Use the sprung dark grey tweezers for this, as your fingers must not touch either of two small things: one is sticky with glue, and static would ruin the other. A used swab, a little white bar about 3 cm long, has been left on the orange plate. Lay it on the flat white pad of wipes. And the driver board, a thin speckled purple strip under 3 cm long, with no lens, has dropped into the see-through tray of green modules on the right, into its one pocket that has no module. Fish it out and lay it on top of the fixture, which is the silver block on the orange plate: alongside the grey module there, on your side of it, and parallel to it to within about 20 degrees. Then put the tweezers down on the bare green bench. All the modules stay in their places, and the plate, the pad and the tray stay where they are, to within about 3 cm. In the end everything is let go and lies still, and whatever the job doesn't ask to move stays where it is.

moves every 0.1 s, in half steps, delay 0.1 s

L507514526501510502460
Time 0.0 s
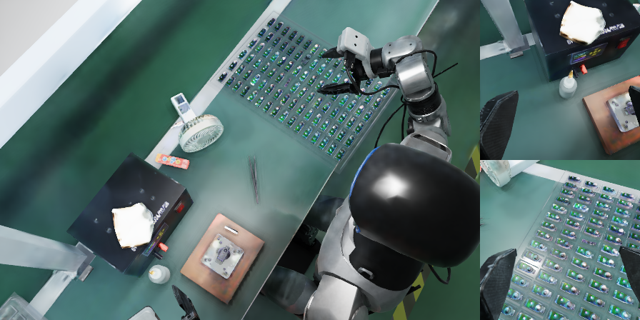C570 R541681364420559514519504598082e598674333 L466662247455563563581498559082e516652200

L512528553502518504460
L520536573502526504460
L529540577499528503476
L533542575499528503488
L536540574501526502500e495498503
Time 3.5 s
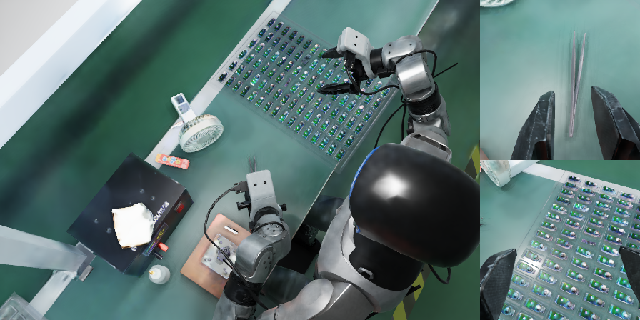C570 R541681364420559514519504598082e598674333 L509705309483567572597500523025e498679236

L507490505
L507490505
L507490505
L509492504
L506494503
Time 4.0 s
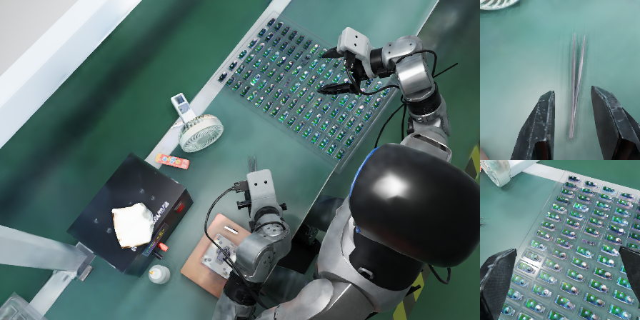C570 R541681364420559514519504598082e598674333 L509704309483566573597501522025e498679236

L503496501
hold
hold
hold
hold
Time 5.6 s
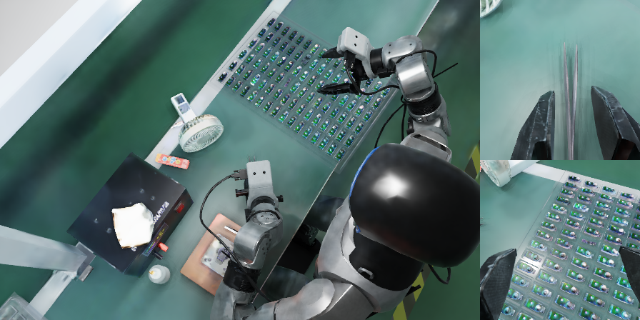C570 R541681364420559514519504598082e598674333 L510709316490566574599501513025e498680240

L496506509
L498500505
L498498505
L497498504
L499498503
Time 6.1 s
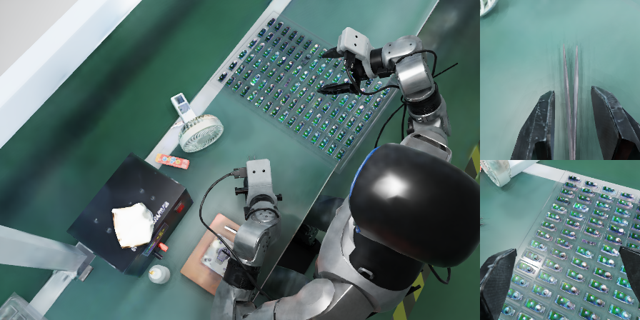C570 R541681364420559514519504598082e598674333 L510710317490566574599501512025e498680241

hold
hold
L498504505
L498510510502502499500
L499514512
L498512510
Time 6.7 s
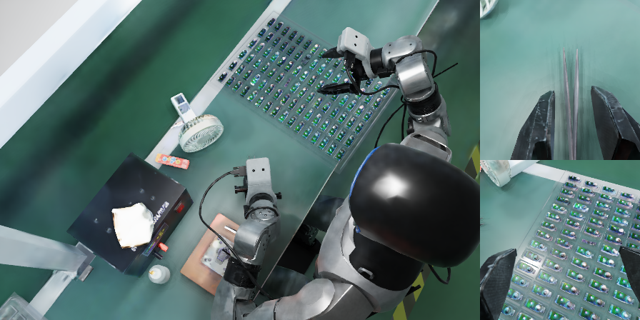C570 R541681364420559514519504598082e598674333 L509711319490565575599501512025e498681242

L499512507
L499512503
L500510500
L502508499
L504506498
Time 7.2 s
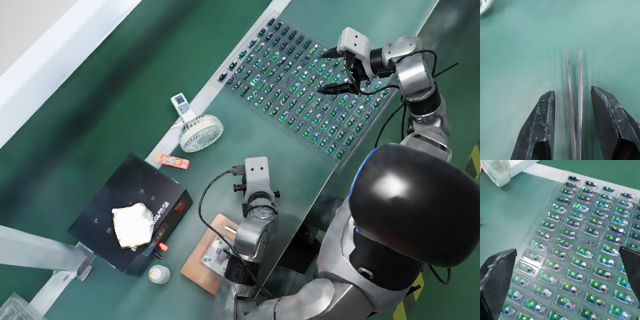C570 R541681364420559514519504598082e598674333 L509713320490565575599502511025e498681242

L504504498
L504504498
L504502498
hold
hold
hold
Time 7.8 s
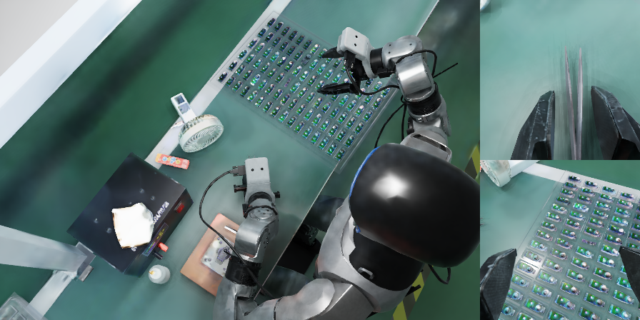C570 R541681364420559514519504598082e598674333 L509713320490565575599501511025e499682242

hold
L500500500500500500487
L502500499500500500487
L500500500500500500493
hold
hold
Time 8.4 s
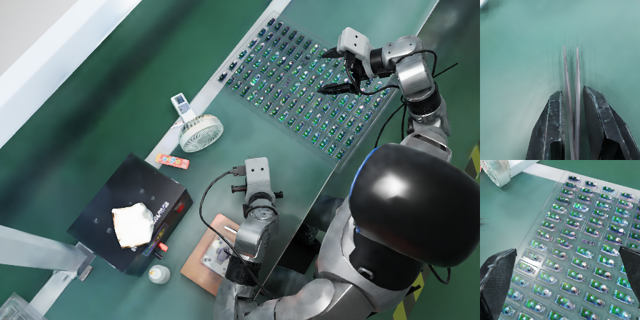C570 R541681364420559514519504598082e598674333 L509713320491565575599501511013e498681242

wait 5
L494464489499508503500
L490426480496514505500
L496436484496514502500
L504470491499508498500
L502496495
hold
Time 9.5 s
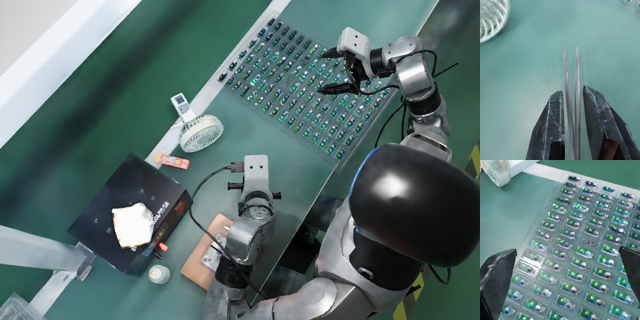C570 R541681364420559514519504598082e598674333 L508704317494566575600504504013e495677242

hold
L496500500
hold
hold
L491490491496512505500
L486478482491526509500
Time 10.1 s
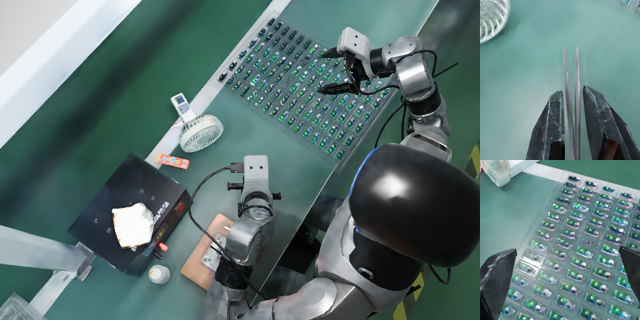C570 R541681364420559514519504598082e598674333 L508704317495566575600504503013e494675241

L486472478490536514500
L495474478490542512500
L493480479491542514500
L490484480492538515500
L492488480490540514500
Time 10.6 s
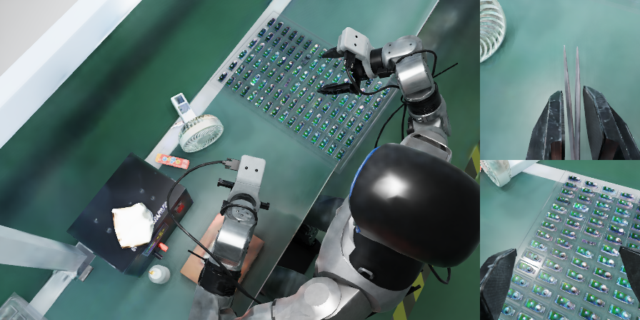C570 R541681364420559514519504598082e598674333 L505698312509571570596511476013e489665239

L491486482491540514500
L486486482492540515500
L484490481490540516500
L484490481490540516500
L482490482490540516500
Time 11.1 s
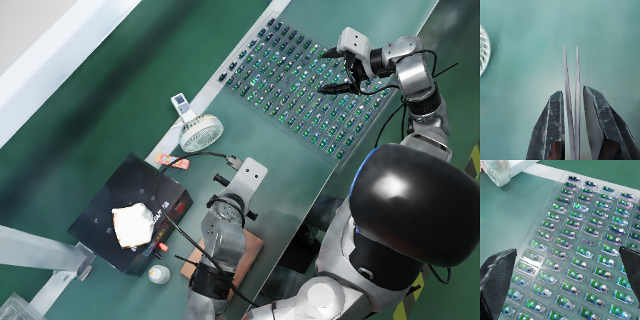C570 R541681364420559514519504598082e598674333 L504695307524577559582517445013e487656236

L482492482492538515500
L480492483492538515500
L479492482492538515500
L479492482493540517500
L479492482491538518500
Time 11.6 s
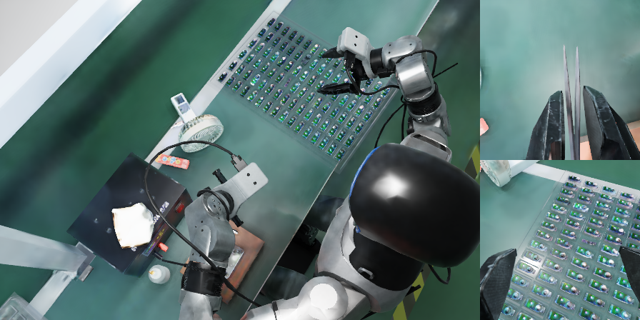C570 R541681364420559514519504598082e598674333 L502693302533583545559519421013e486651237

L479492482491538518500
L478492484493538517500
L480492483492540515500
L480492483492540515500
L480492483490542516500
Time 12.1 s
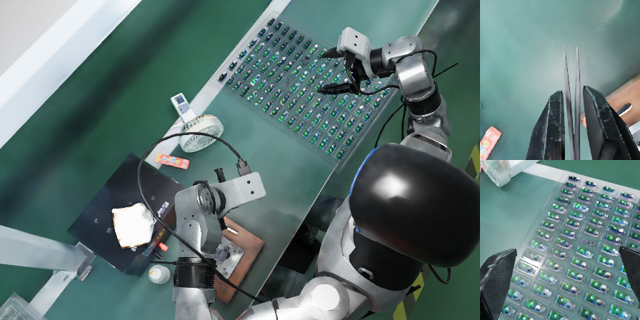C570 R541681364420559514519504598082e598674333 L499692298535589528529518406013e486650239

L480492483492540515500
L480492483492536515500
L480494483492536515500e498474514
L480494483493540517500e499470519
L483498480491542514500
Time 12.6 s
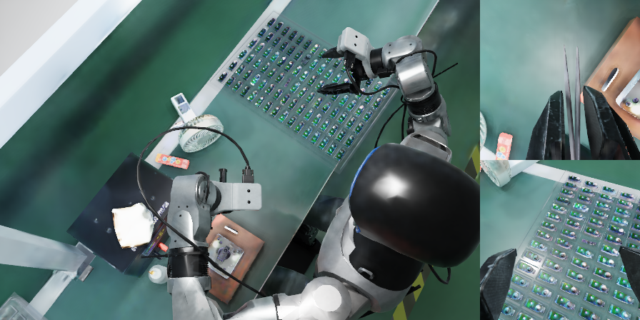C570 R541681364420559514519504598082e598674333 L495691294530595512496514401012e485648243

L486500478490540512500
L483498480491538514500
L479498482492536515500
L484498490496524509500
L486504491497516506500
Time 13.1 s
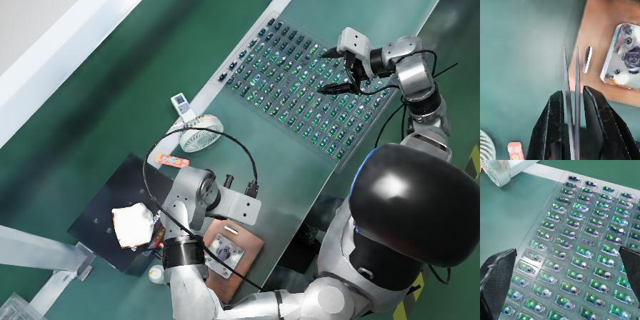C570 R541681364420559514519504598082e598674333 L492691289522597497466505406012e485644246

L489506492497510504500e502480508
L487506493498510505500e502476508
L487508493497510504500
L489510492496508502500
L490504498499506503500
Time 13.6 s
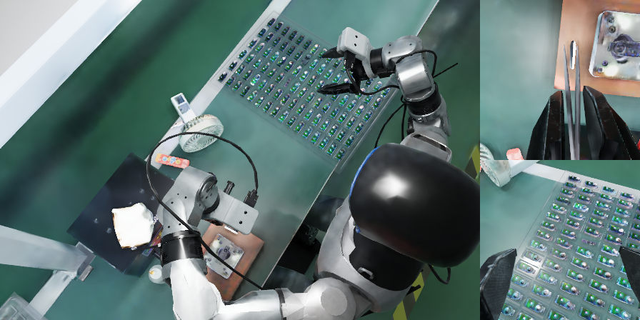C570 R541681364420559514519504598082e598674333 L490693287518598492455501411012e485641247

L491502500
L494500501e502484504
L495498503e502484504
L495498503
L497498504
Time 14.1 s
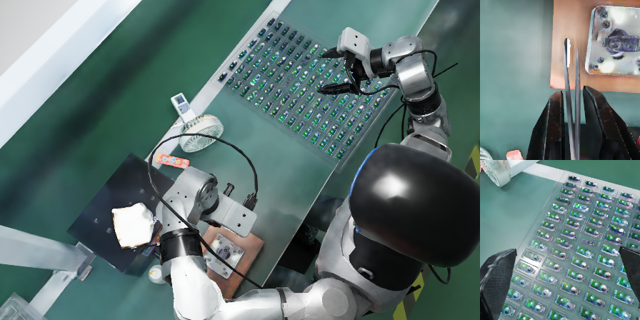C570 R541681364420559514519504598082e598674333 L489694286517598491452500412012e486640248

L498496505
L500496504
hold
hold
hold
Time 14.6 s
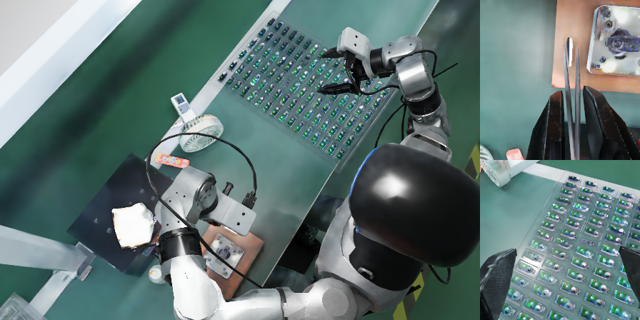C570 R541681364420559514519504598082e598674333 L489693287517598491453501412012e486640248

hold
L496508500
L496516500
L493520499501498502500
L495514498e503488505
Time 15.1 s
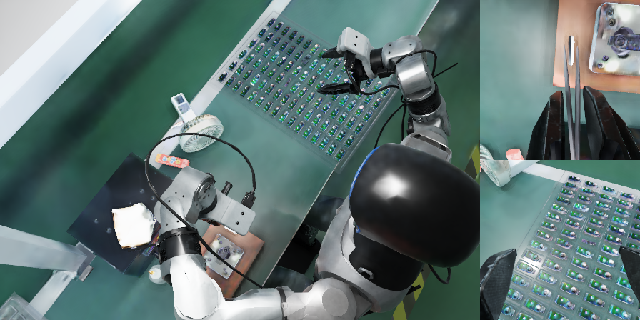C570 R541681364420559514519504598082e598674333 L489694287518598492454501411012e486640249

L495514498e502484508
L495518494
L497522495
L495518498498498501500
L496512497
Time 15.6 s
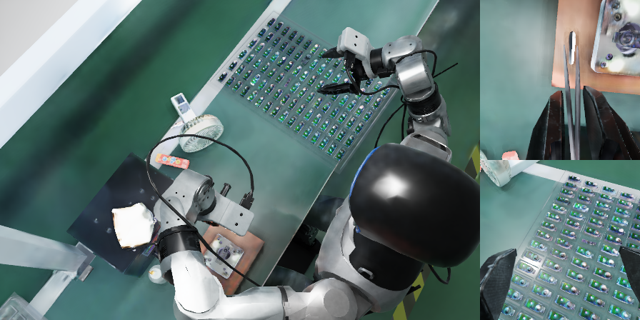C570 R541681364420559514519504598082e598674333 L488697288517598493455502411012e486639249

L498508496
L498506496
L498506496
L499506494
L500504496
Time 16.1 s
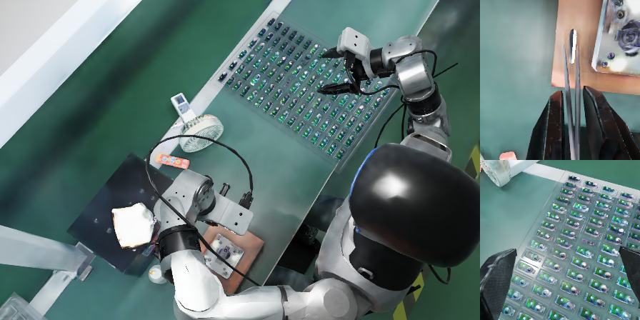C570 R541681364420559514519504598082e598674333 L488698288517598493456501410012e486639250

L498502496e502492504
hold
hold
hold
hold
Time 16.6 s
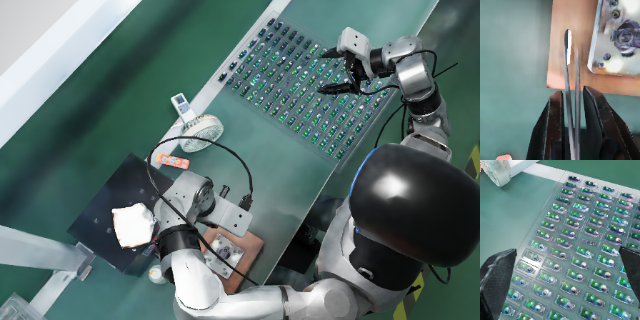C570 R541681364420559514519504598082e598674333 L488699287516598492455500410012e486638250

hold
hold
hold
hold
L503502501
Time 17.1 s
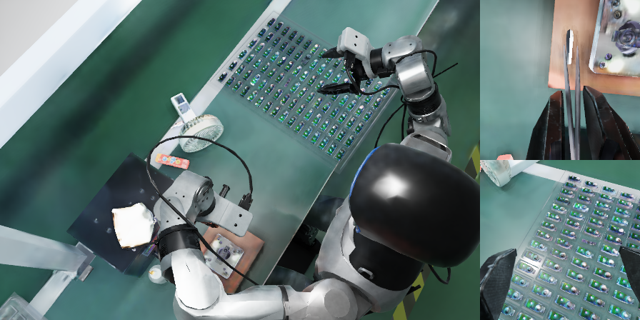C570 R541681364420559514519504598082e598674333 L488698287517598492456500410012e486638250

L505504502
L504508503
L503512501
L501516497
L498518496
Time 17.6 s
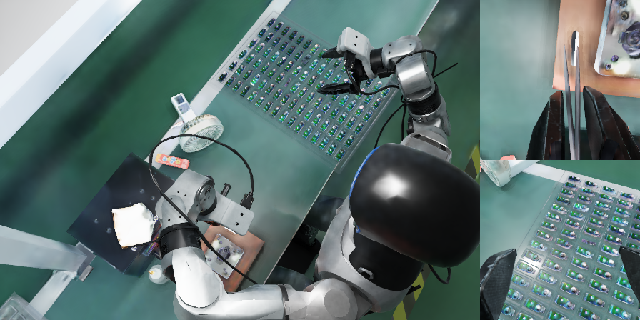C570 R541681364420559514519504598082e598674333 L488699288517598493456501410012e486639251

L500514496
L498508496
L498506496
L498506496
L498504496
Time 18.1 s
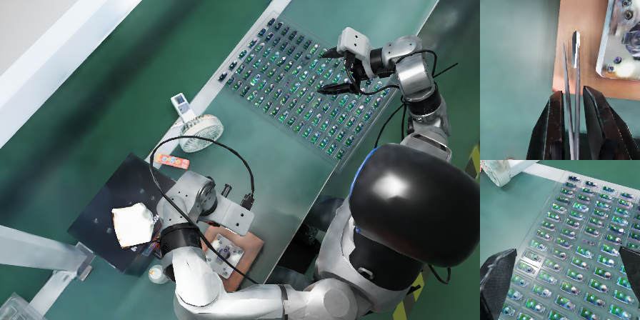C570 R541681364420559514519504598082e598674333 L489701288517598493455501410012e486639251

L498504496
L498504496
L498502496
hold
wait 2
L499502498500500500493
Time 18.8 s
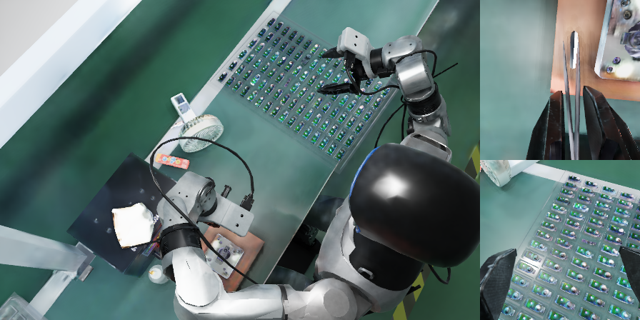C570 R541681364420559514519504598082e598674333 L488701288517598493455501410012e486640251

L498502496500500500493
L498502496
hold
hold
hold
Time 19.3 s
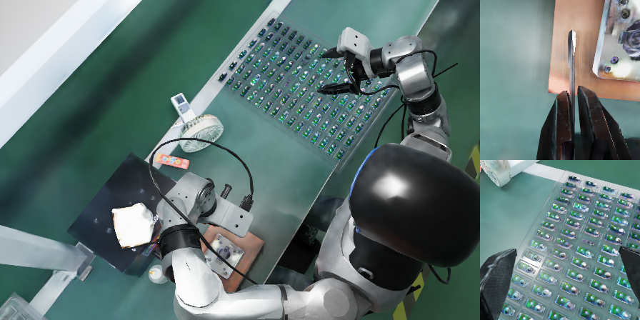C570 R541681364420559514519504598082e598674333 L488701287516598492456500410004e486640250

hold
hold
L499500498500500500507
L499500498500500500507
L500500500500500500505
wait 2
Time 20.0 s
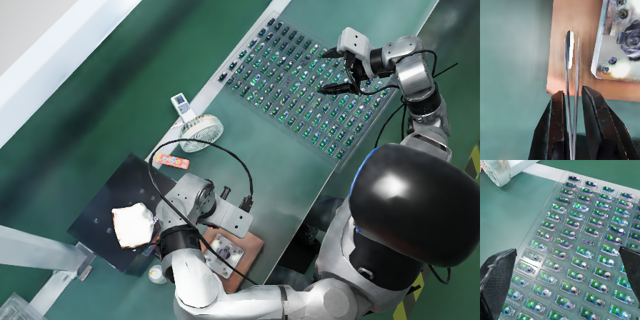C570 R541681364420559514519504598082e598674333 L488702287516598492456500410011e486639250

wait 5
L501494502505502509500
L499488503510502520500
L499486503514504527500
L500490504517502527500
L500494504517504527500
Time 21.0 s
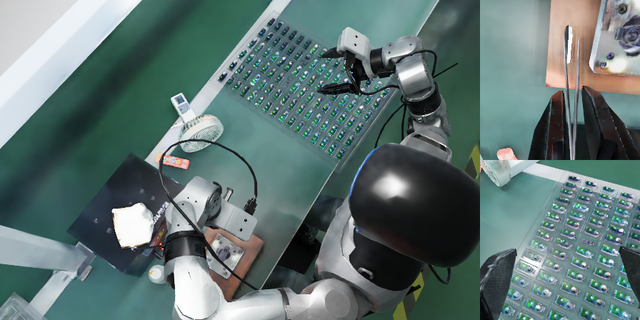C570 R541681364420559514519504598082e598674333 L487700287506600498455500411011e486637247

L500494504516504530500
L500494504511502521500
L500496504506502511500
L497498504
L497498504
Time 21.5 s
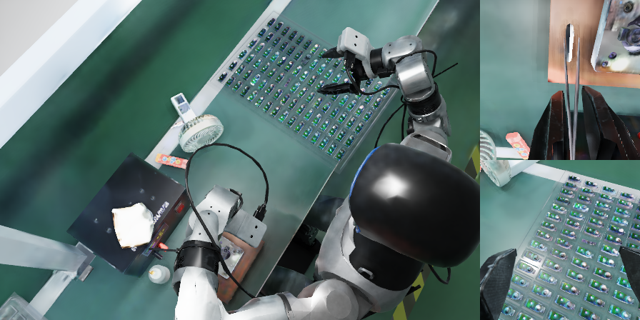C570 R541681364420559514519504598082e598674333 L488699287492600505453500411011e487635243

L497498504
L497498504
L499498503
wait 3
L500500500
L500504500
L501506502
L500506500
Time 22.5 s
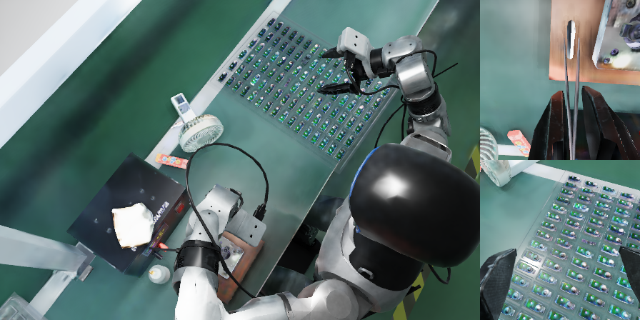C570 R541681364420559514519504598082e598674333 L488699287491599506453501412011e487635243

L499508498
L501510497
L500508496
L500506496
L500506496
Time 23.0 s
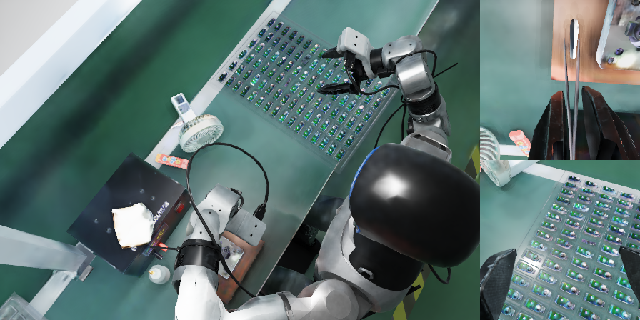C570 R541681364420559514519504598082e598674333 L488700288491599506452501412011e487635243

L500506496
L500506496
L500504496
hold
hold
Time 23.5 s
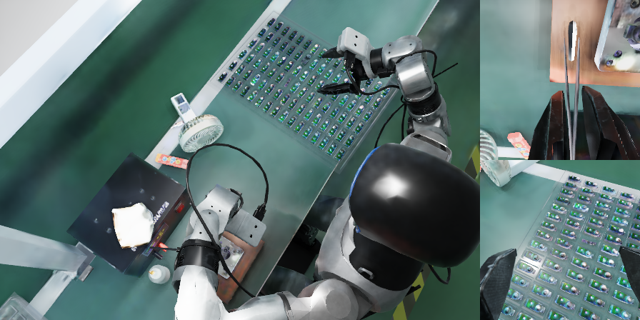C570 R541681364420559514519504598082e598674333 L488700287491599505453501412011e487636243

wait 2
L500502500
L499504498
L499504498
L500504500
L500504500
L500506500
hold
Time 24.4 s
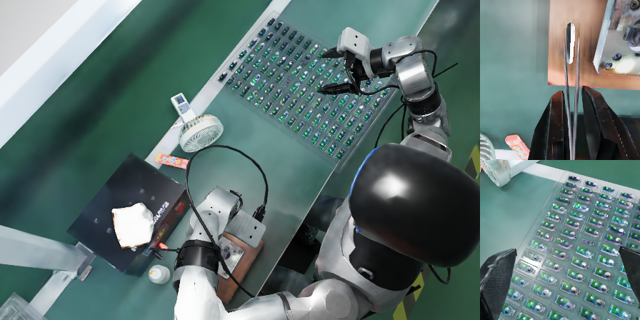C570 R541681364420559514519504598082e598674333 L488701287492600505453501412011e486636243

hold
hold
hold
L501500502500500500495
L500500500500500500495
hold
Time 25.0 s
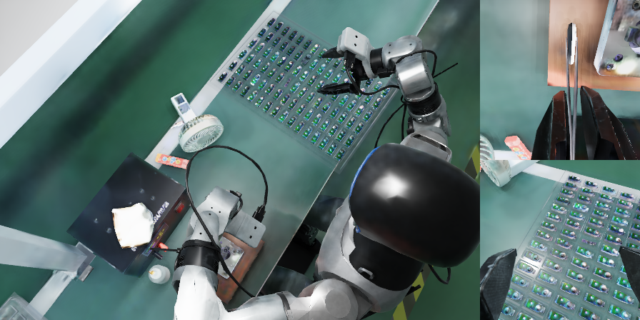C570 R541681364420559514519504598082e598674333 L488702287491599505453501412008e486636243

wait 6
L502492499
L502484499
L504462498
L508446498
L509458500
L510480502
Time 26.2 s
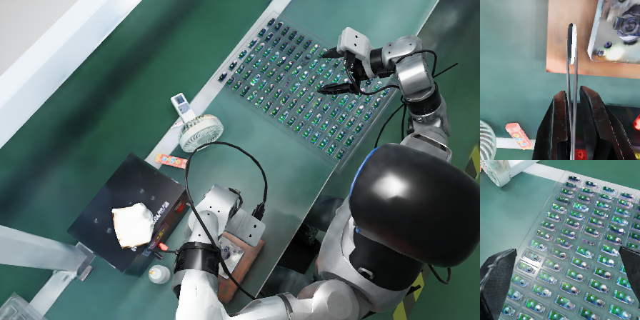C570 R541681364420559514519504598082e598674333 L487696287490599506454500411008e487634242

L505494502
L504496503
L502496504
L502496504
L502496504
hold
